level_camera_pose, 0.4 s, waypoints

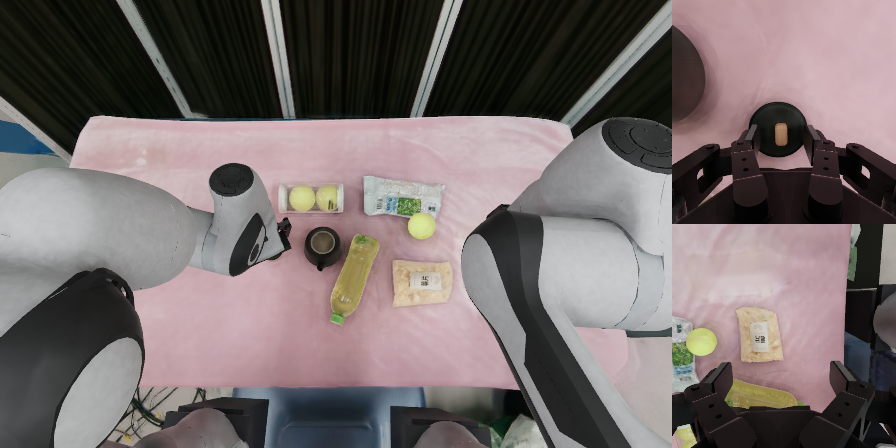R 250 576 157, -1 100 -5, -6 -5 -100, 85. L -161 834 283, 1 100 0, -90 0 -44, 40. Camera 873, 0 93 38, 100 0 0
R563644289499600495494495400085 L460709321501600500410500456040

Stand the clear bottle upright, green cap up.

L460703320501600500410501456040
